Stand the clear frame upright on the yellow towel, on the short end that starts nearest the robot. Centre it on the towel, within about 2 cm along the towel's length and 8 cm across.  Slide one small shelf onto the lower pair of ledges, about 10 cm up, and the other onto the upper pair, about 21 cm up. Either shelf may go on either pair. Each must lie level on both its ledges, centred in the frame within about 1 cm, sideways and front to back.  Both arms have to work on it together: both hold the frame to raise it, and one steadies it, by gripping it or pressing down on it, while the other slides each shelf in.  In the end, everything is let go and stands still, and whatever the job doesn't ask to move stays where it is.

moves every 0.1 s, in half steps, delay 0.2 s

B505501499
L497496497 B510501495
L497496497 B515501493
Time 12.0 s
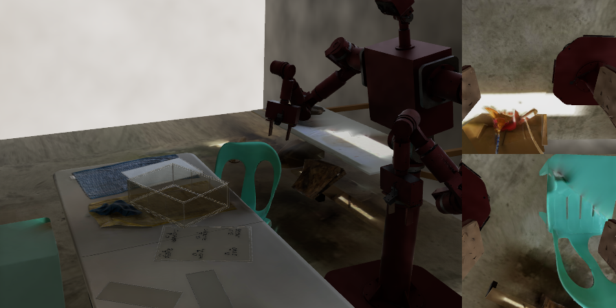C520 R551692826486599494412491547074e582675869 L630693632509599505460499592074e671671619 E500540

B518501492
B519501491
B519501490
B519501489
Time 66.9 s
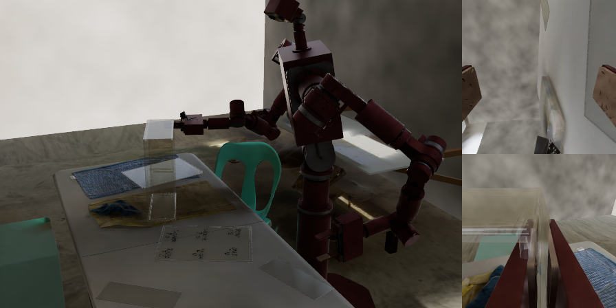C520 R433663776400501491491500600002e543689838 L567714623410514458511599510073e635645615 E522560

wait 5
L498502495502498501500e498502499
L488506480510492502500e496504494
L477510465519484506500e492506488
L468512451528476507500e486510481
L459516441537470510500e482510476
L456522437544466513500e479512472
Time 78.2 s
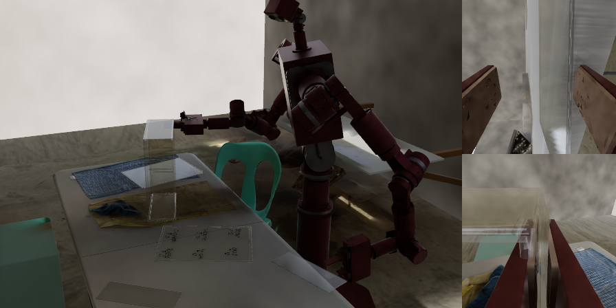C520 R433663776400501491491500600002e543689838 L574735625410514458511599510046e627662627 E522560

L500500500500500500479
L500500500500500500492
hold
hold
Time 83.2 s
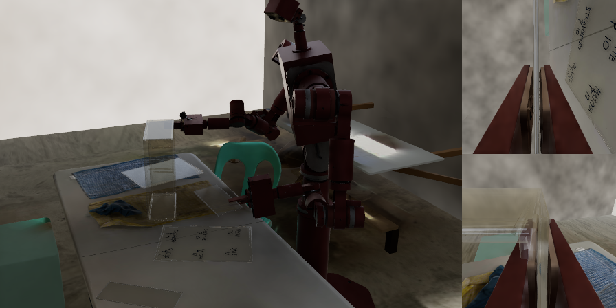C520 R433663776400501491491500600002e543689838 L495703692401514493514599497003e565687626 E522560

L463470578473530504498e393484520
L473476562474526507498e409480518
L479482548478520506498e428480514
L485488533483514504498e451484510
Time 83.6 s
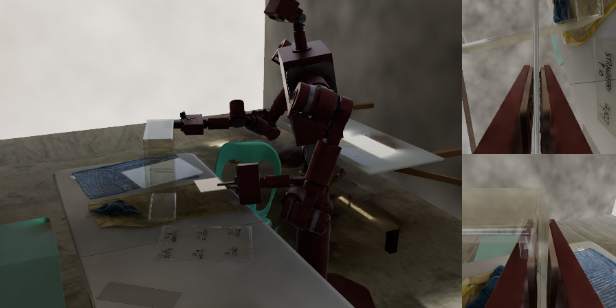C520 R433663776400501491491500600002e543689838 L487697709402512513508596474003e543685630 E522560

L493494519490508503498e472490506
L497498507e488496502
hold
hold
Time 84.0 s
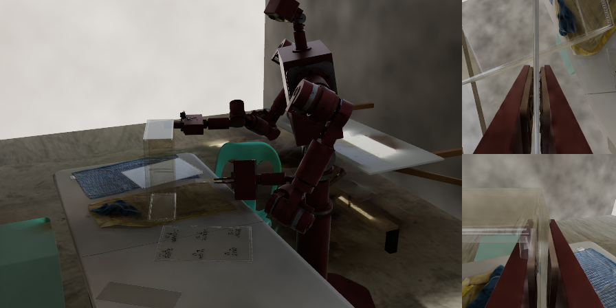C520 R433663776400501491491500600002e543689838 L485696714402511519504594465003e535683632 E522560

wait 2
L490502515e493498512
L464504552499502502498e480496544
L437504589e468490575
L422498604e462484595
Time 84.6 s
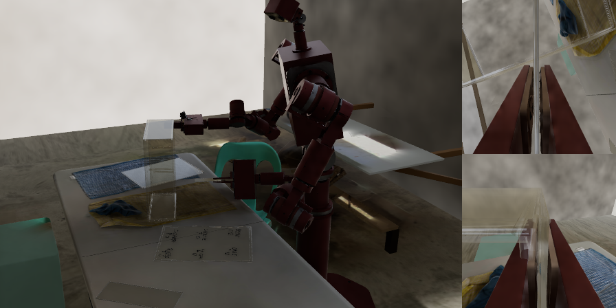C520 R433663776400501491491500600002e543689838 L482697718402511519504594465003e533682637 E522560

L427492596e467480588
L453490563e480484561
L483494526e492494525
L496498505
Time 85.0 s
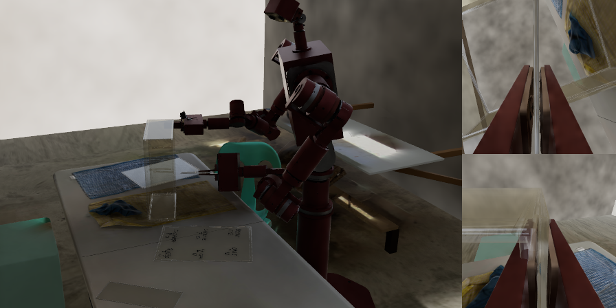C520 R433663776400501491491500600002e543689838 L468696737403510520503594465003e527679651 E522560

hold
hold
hold
hold
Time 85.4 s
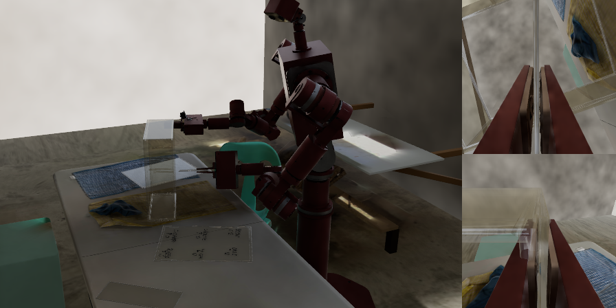C520 R433663776400501491491500600002e543689838 L468696737403511520503594465003e526679653 E522560

L497496501
L494492500
L486494499
L481498499
L479500498
L477500497
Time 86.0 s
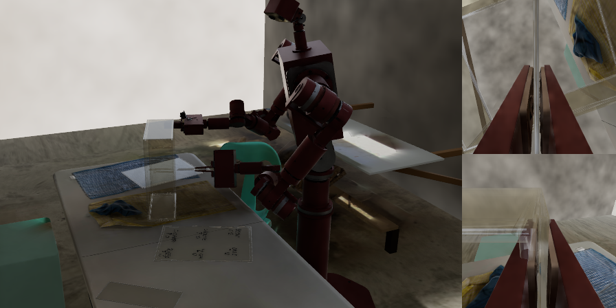C520 R433663776400501491491500600002e543689838 L465694737403510520503594465003e525678653 E522560

L473500498
L471500497
L473500498
L475498499
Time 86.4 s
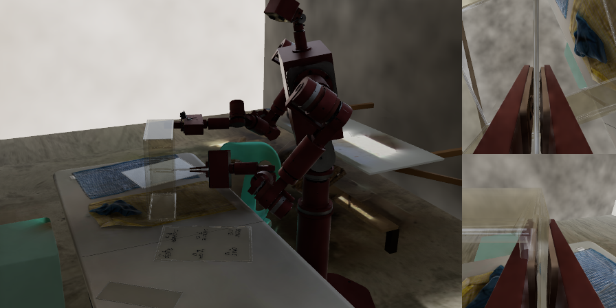C520 R433663776400501491491500600002e543689838 L460695737403511520503594465003e523677652 E522560

L473500498
L471500497
L471500497
L484498498
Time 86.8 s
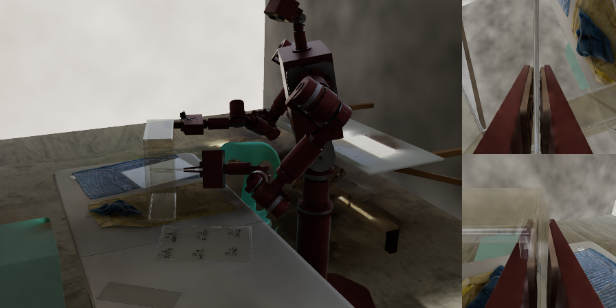C520 R433663776400501491491500600002e543689838 L454695736403510520503594465003e520675651 E522560

L484498498
L475500499
L471500497
L473500498
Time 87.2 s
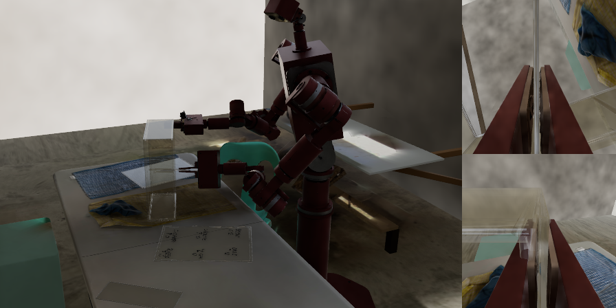C520 R433663776400501491491500600002e543689838 L449694736403510520503594465003e518674651 E522560

L484500498
L484500498
L475500499
L473500498
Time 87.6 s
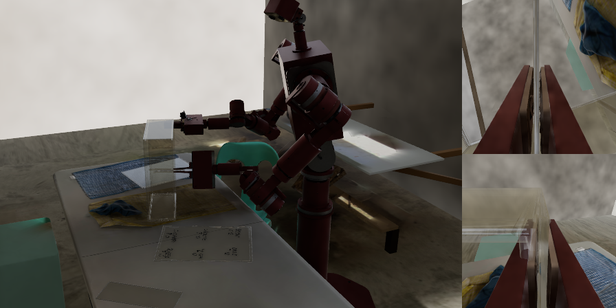C520 R433663776400501491491500600002e543689838 L445695736403510520503594465003e517673651 E522560

L480510496507500499498
L484518498513500499498
L490516498510500502498
L494518498510500502498
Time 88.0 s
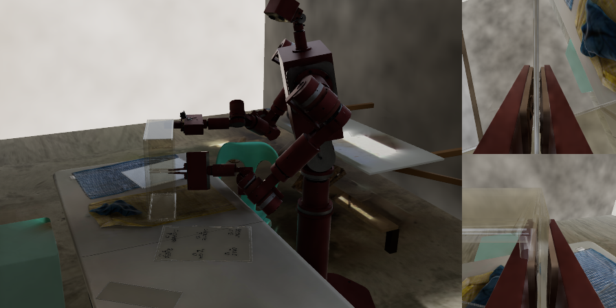C520 R433663776400501491491500600002e543689838 L439697734402509520503596471003e516672651 E522560

L498522499513500501498
L500522500513500501498
L500518500512500503498
L500512500506500500498
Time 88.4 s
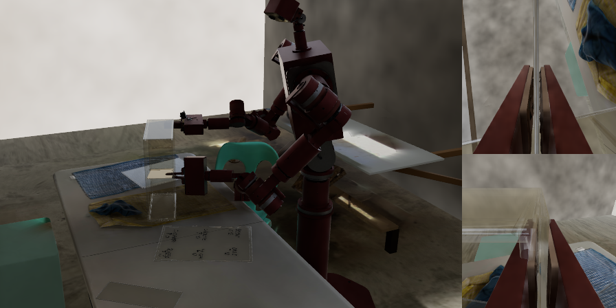C520 R433663776400501491491500600002e543689838 L439700734402507520503598479003e517673651 E522560

L500510500506500500498
L500512500508500501498
L501514498508500501498
L500514500506500500498
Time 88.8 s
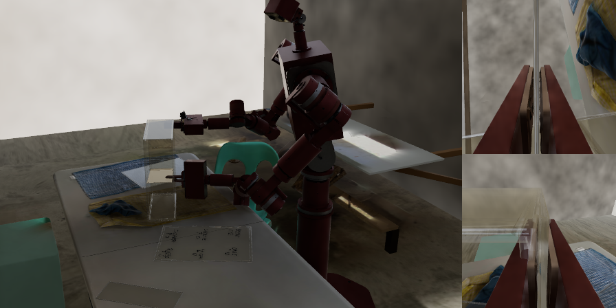C520 R433663776400501491491500600002e543689838 L438703734402505520502599485003e518674653 E522560

L502512501506500500498
L502510501506500500498
L500508500504500501498
L500508500504500501498
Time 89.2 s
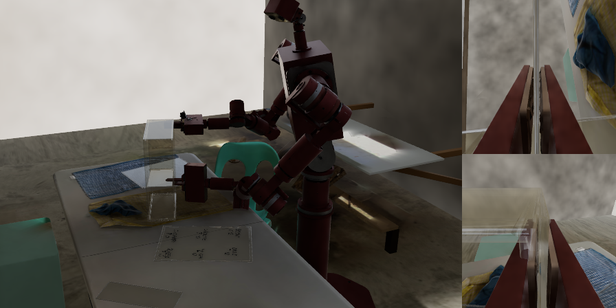C520 R433663776400501491491500600002e543689838 L439706734402503520502600491003e519674654 E522560

L500506500
L502504501503500499498
L502504501
L500506500504500501498
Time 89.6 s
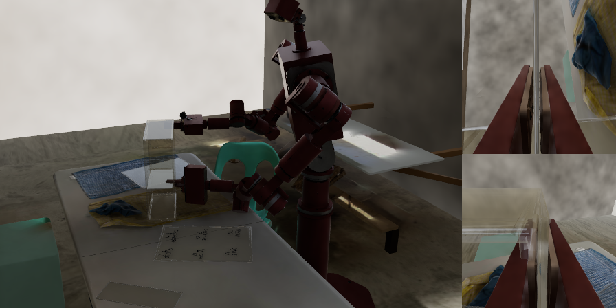C520 R433663776400501491491500600002e543689838 L439707734402503520501600493003e520675655 E522560

L499506502
L501506503
L502504501503500499498
L500504500
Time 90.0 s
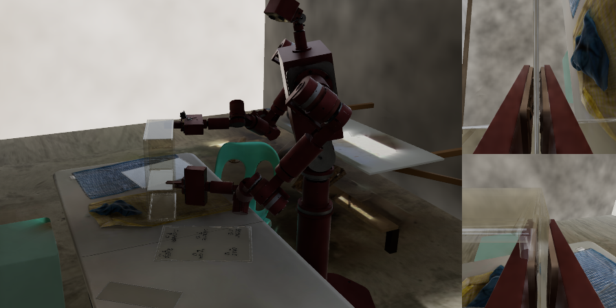C520 R433663776400501491491500600002e543689838 L439708734402502520501600495003e520675655 E522560

L500506500504500501498
L500506500
L502504501
L500504500503500499498
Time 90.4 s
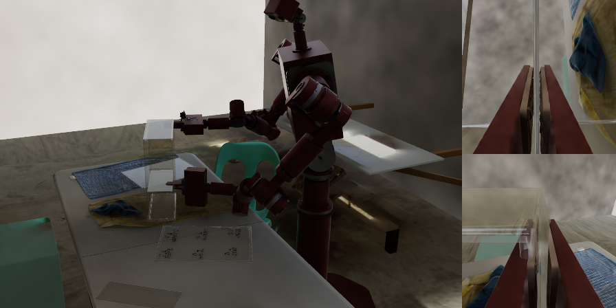C520 R433663776400501491491500600002e543689838 L439709734402501520500600497003e521675656 E522560

L500504500
L500504500502502501498
L500504500
hold
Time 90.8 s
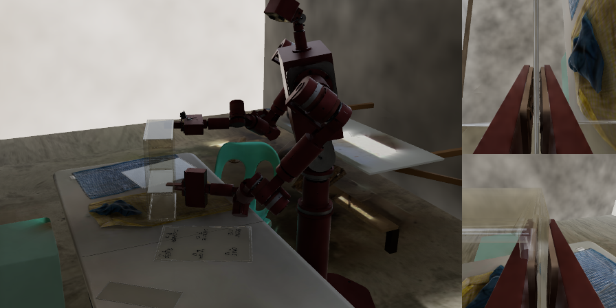C520 R433663776400501491491500600002e543689838 L439710734402501521500600499003e521675656 E522560

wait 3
L506500502
L510500502
L508500501
hold
